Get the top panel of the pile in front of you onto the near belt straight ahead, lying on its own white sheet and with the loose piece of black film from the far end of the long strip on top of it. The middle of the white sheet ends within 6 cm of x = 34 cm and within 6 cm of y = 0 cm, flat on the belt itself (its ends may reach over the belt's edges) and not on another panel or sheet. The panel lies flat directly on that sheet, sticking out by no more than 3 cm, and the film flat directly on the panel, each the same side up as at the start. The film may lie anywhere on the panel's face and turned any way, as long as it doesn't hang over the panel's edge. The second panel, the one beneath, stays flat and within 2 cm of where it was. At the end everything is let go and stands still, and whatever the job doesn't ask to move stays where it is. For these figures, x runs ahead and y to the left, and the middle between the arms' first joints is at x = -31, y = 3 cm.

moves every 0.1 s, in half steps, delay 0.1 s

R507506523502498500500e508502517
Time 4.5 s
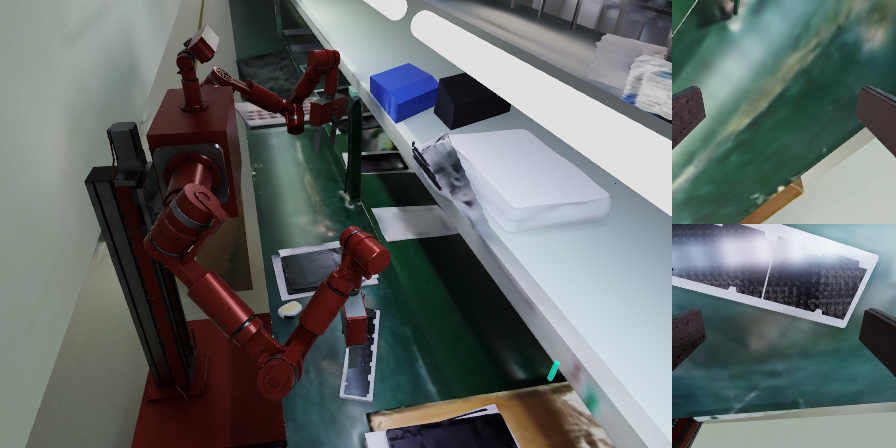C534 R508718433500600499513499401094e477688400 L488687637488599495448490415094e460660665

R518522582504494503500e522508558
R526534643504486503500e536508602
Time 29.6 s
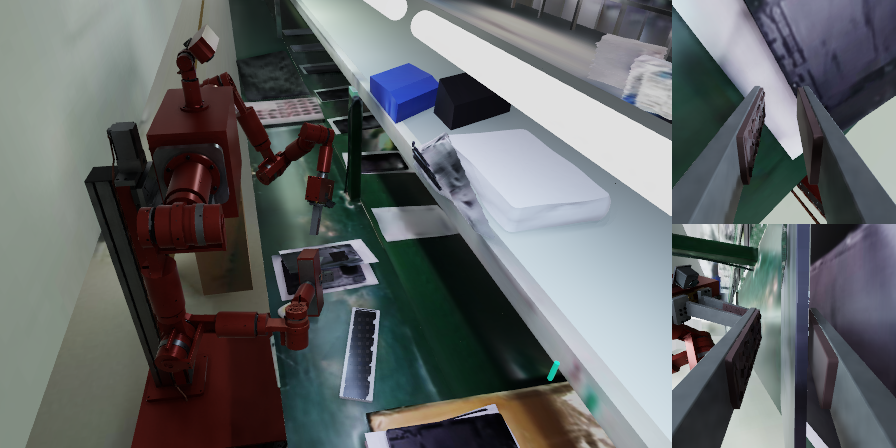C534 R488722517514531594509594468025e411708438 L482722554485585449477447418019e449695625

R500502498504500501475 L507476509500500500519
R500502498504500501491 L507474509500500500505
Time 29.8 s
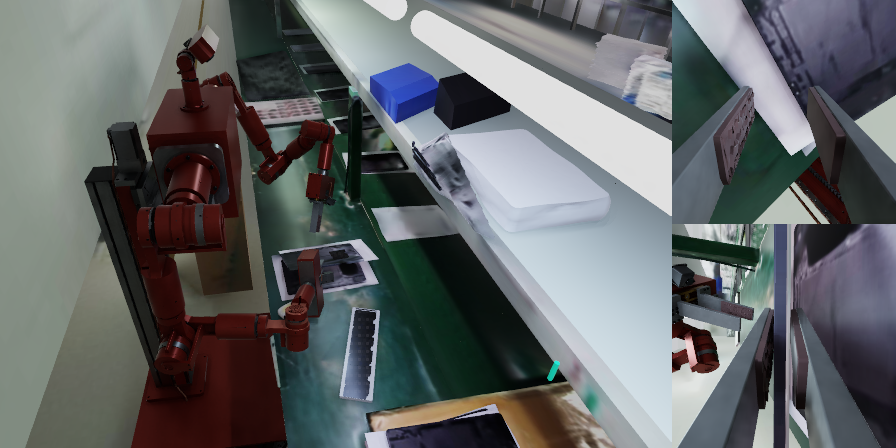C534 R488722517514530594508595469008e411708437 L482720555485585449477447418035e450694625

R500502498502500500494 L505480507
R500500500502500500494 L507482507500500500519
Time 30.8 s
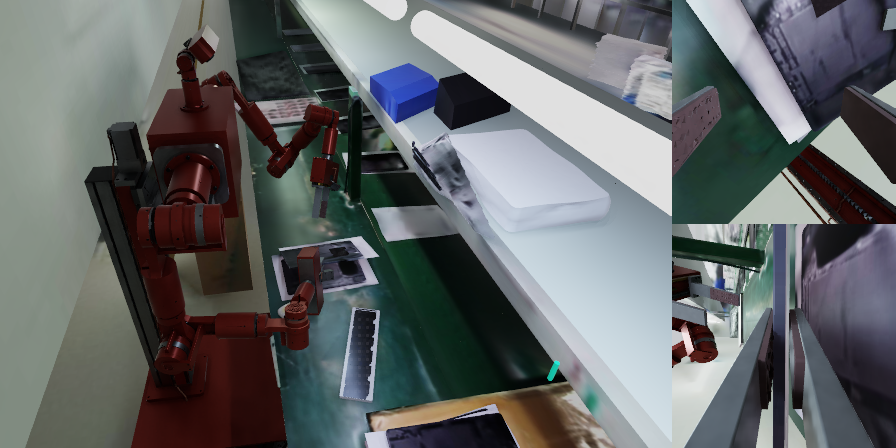C534 R489719517515529595508595470007e411708437 L486710558485585449477447419081e457688628

R500490498 L502498502500500500506
R500492500 L502498502
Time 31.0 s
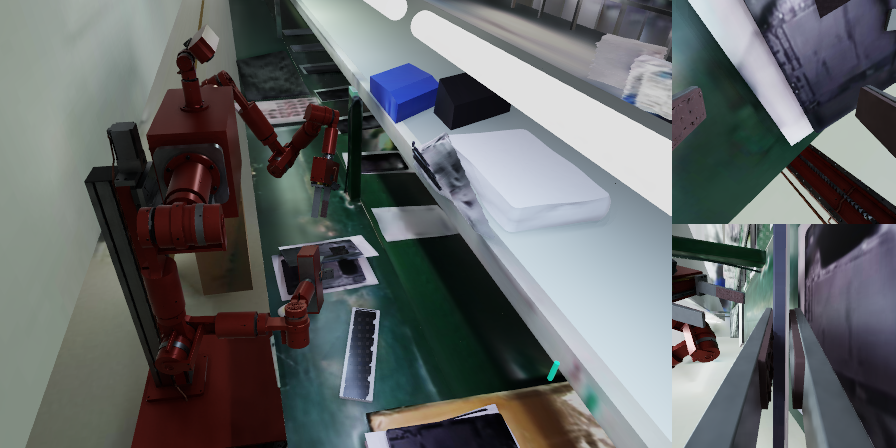C534 R488718517515529595508595470007e412708437 L486709559485585449477447419094e457688628

R500492500 L500498500
R500492500 L500498500
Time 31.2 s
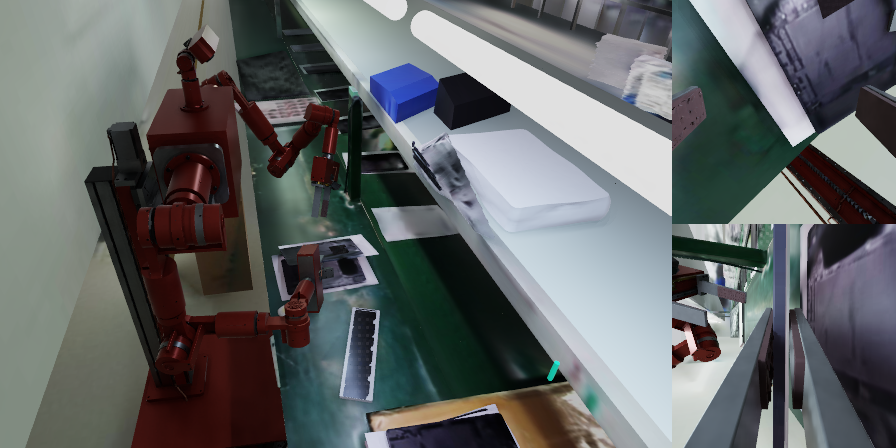C534 R488717517515529595508595470007e412708437 L486709559485585449477447419094e457688628

R500494500
R500494500 L500498502
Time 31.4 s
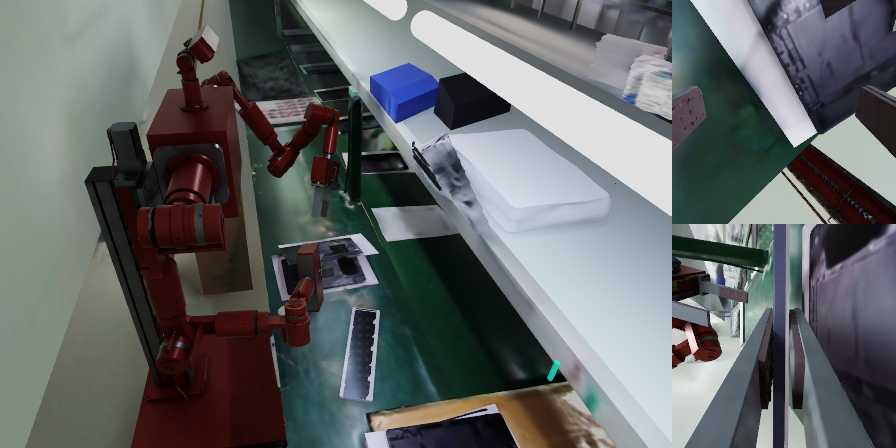C534 R488717517515529595508595470007e412708437 L486709559485585449477447419094e457688628

R500494500 L500498502
R500494500 L502498500
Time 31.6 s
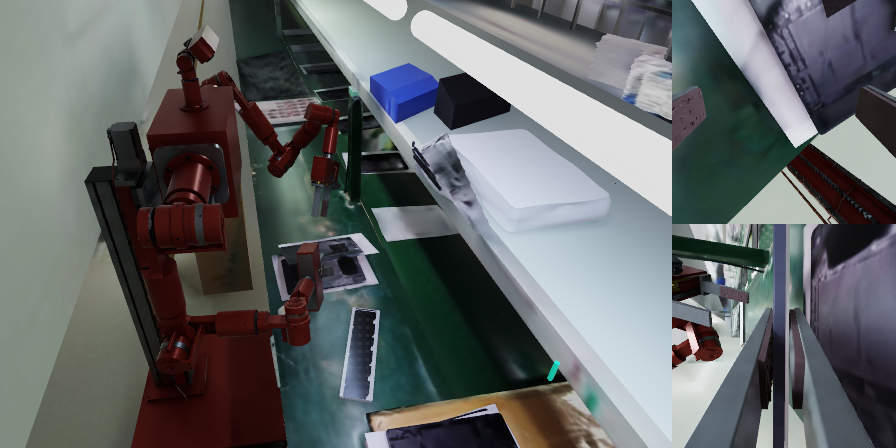C534 R488716517514529595508595470007e412708437 L486709559485585449477447419094e457688628

R500494500
R500494500
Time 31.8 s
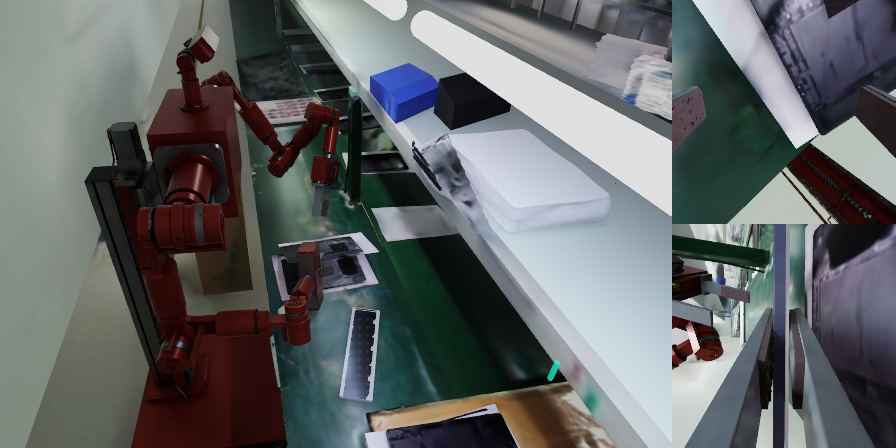C534 R488716517514529595508595470007e412708437 L486709559485585449477447419094e457688628

R500496500 L500498500
R500496500 L500498502
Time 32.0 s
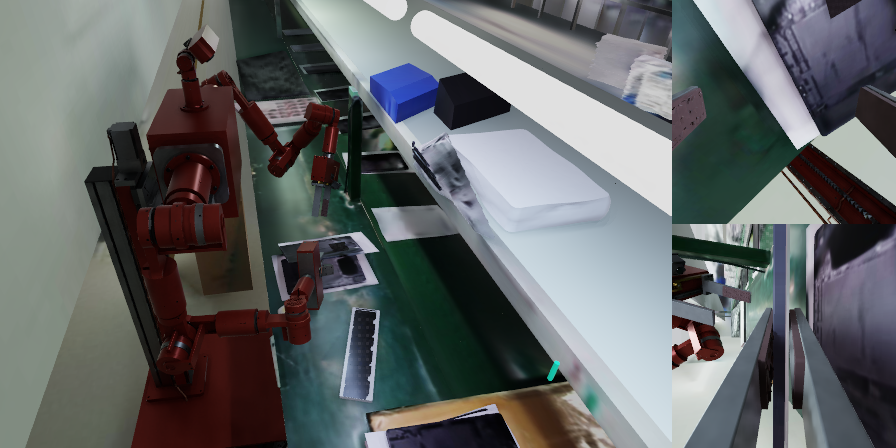C534 R488715517514529595508595470007e412708437 L486709559485585449477447419094e457688628

R500494500
R500494500 L502498500
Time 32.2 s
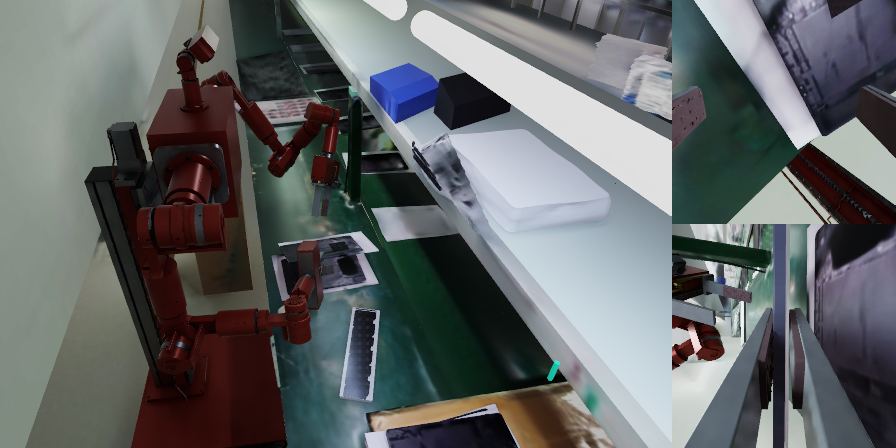C534 R488715517514529595508595470007e413708437 L486709559485585449477447419094e457688628

R500496500 Le503494510
R500496500 Le502496512
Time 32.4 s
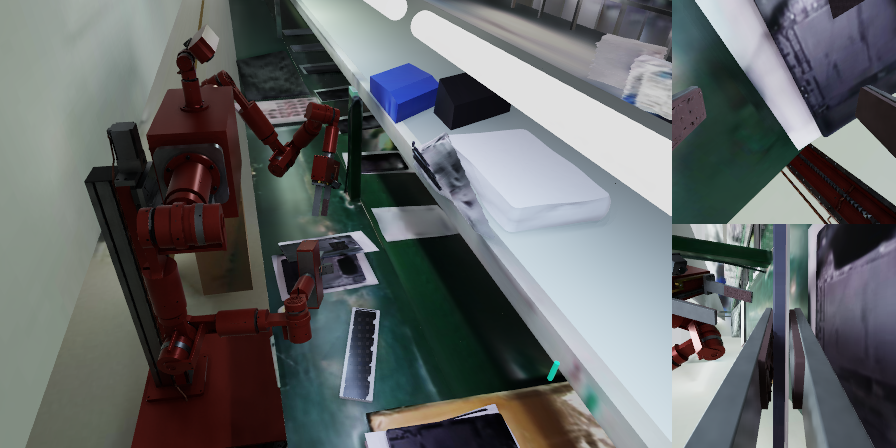C534 R488714517514529595508595470007e413708437 L486709559485585449477447419094e458687629

R500496500
hold
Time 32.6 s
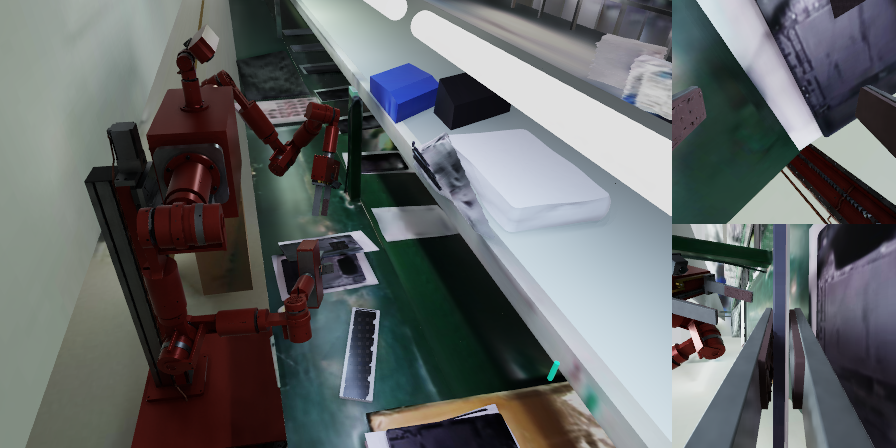C534 R488714517514529595508595470007e413708437 L486709559485585449477447419094e458687629

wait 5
R504500503e506502499
R515500510502498500494e520504499
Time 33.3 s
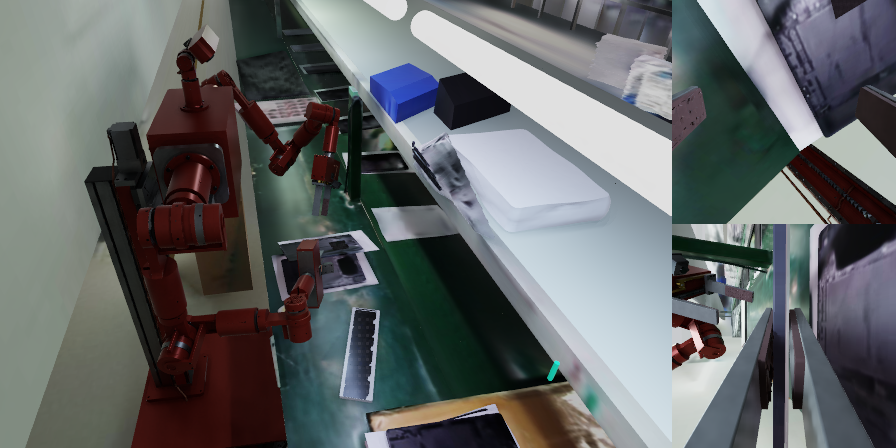C534 R489714517514529595508595470007e413708437 L486708559485585449477447419094e458687630

R530498518506496499494e538506500
R545498525508496497494e553508498
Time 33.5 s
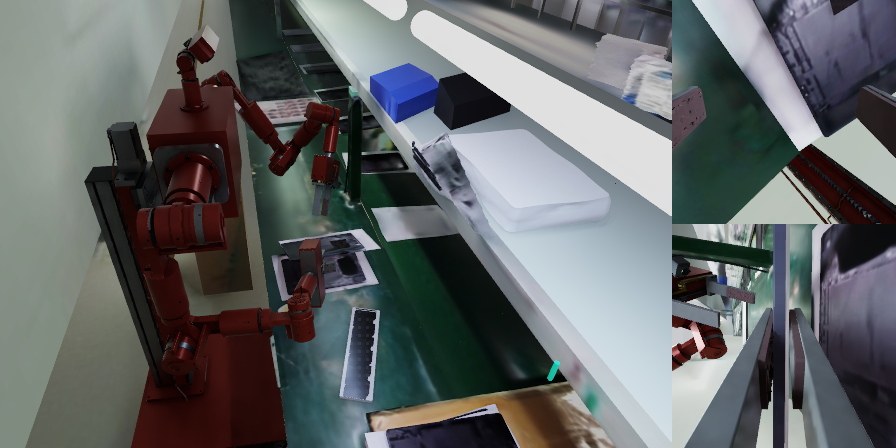C534 R490713518513527595508596472007e416709437 L486708559485585449477447419094e458687630

R558500529508496499494e567506496
R572500533508496499494e581504496
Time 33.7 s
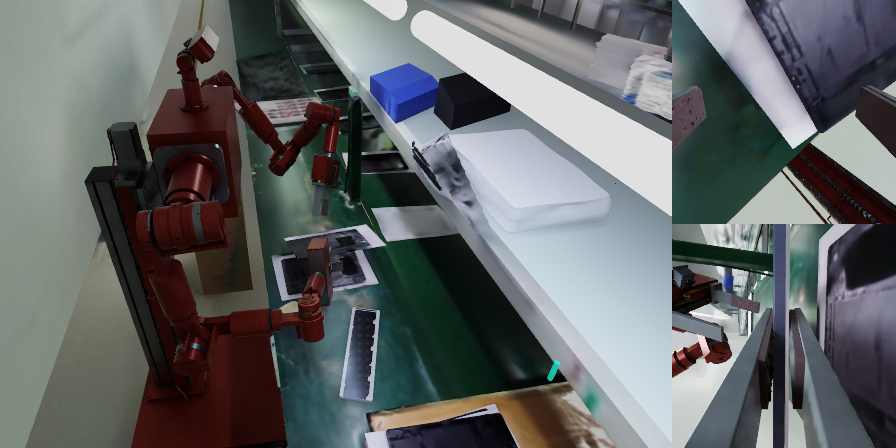C534 R496713521512524596508596475007e422709437 L486708559485585449477447419094e458687630

R582504532508498499494e590500495
R595506530506500499494e600494494
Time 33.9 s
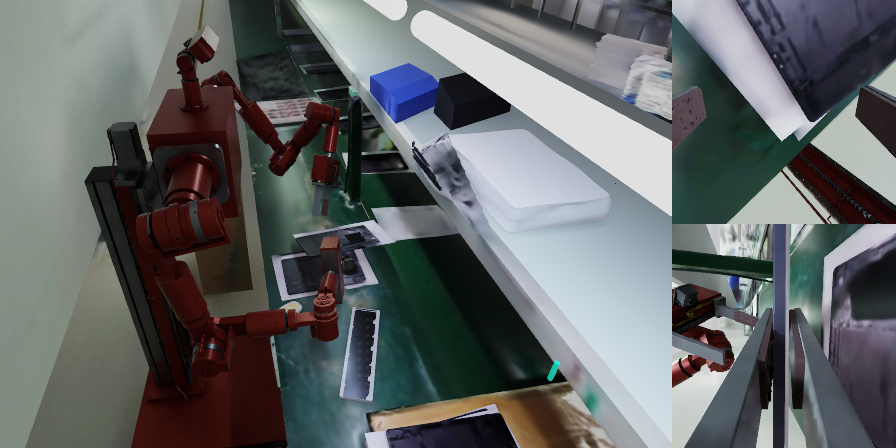C534 R504714525510521597509597478007e431710436 L486708559485585449477447419094e458687630

R606510524e604486493
R617510517500504500494e608478494
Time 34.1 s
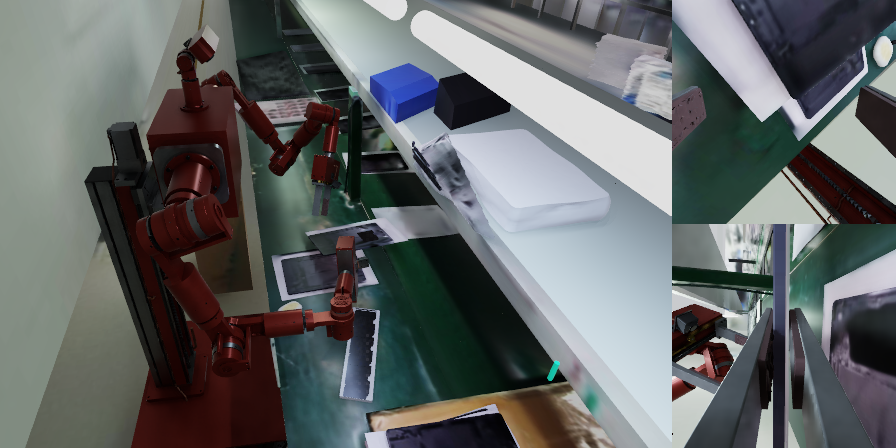C534 R514715528510519598509598480007e442709435 L486708559485585449477447419094e458687630

R624512506498508502494e604470493
R630510495496512501494e600464492
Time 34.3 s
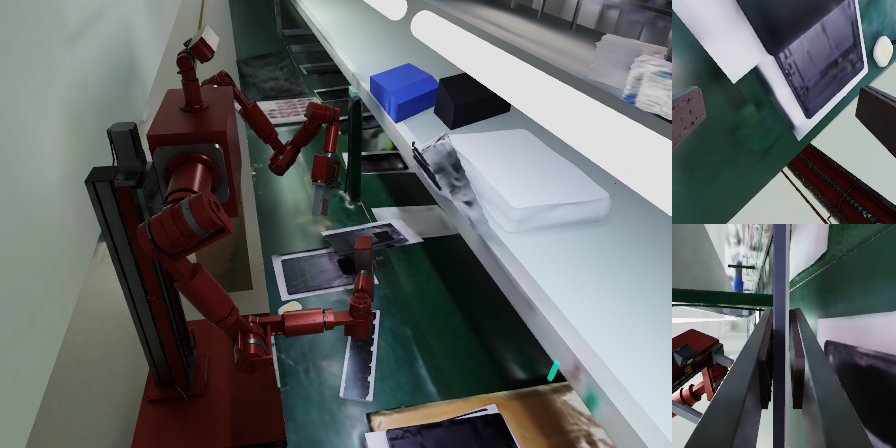C534 R526717530512519597508598480007e453706435 L486708559485585449477447419094e458687630

R628512484494514501494e592460491
R625510474492516501494e584456492
